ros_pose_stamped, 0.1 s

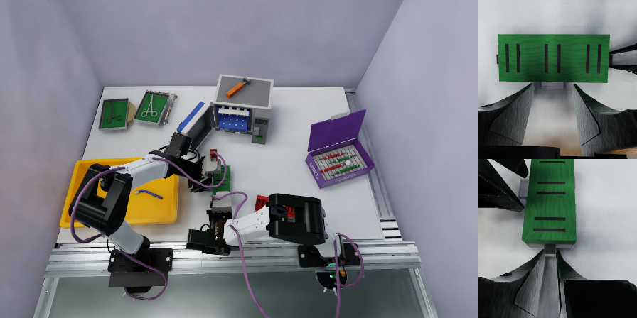R 172 47 22, 94 1 -35, 1 -100 0, 14. L 257 86 44, 1 -76 -65, -100 -1 -1, 52. Camera -168 7 956, 49 -2 -87, -3 -100 1
right_pose: {position: {x: 0.1718, y: 0.0473, z: 0.0223}, orientation: {x: -0.823, y: -0.004, z: -0.568, w: 0.003}}
right_gripper: {position: 0.0138}
left_pose: {position: {x: 0.2571, y: 0.0862, z: 0.0441}, orientation: {x: 0.642, y: -0.642, z: 0.300, w: 0.293}}
left_gripper: {position: 0.0522}

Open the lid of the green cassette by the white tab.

right_pose: {position: {x: 0.1719, y: 0.0475, z: 0.0225}, orientation: {x: -0.823, y: -0.004, z: -0.568, w: 0.004}}
right_gripper: {position: 0.0000}
left_pose: {position: {x: 0.2572, y: 0.0862, z: 0.0441}, orientation: {x: 0.643, y: -0.641, z: 0.300, w: 0.293}}
left_gripper: {position: 0.0473}
